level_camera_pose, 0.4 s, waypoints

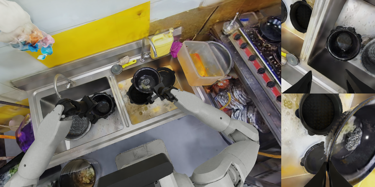R 101 978 332, -30 87 38, -54 -49 69, 5. L -273 856 195, 25 94 25, -66 35 -67, 50. Camera 1312, 0 95 30, 100 0 0
R525745333470587538446451569005 L432714299525594525434535433050

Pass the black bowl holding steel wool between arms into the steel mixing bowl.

R503735321461587530432451554000 L435716299526593526434536434050
